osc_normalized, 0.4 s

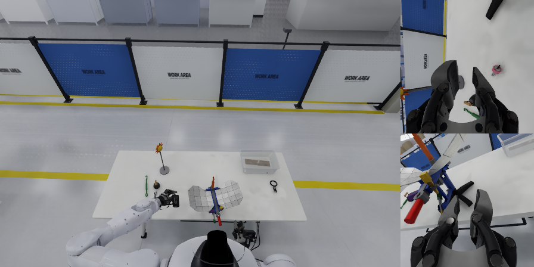R 310 -176 148, 99 13 2, 13 -91 -39, 27. L 464 221 192, 67 -57 -48, -62 -7 -78, 22. Camera -101 44 1323, 70 2 -71, 3 -100 0

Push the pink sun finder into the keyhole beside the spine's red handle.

[0.000, 0.000, 0.000, 0.000, 0.000, 0.000, 0.55, 0.032, 0.064, -0.525, 0.456, -0.210, 0.508, 0.63]
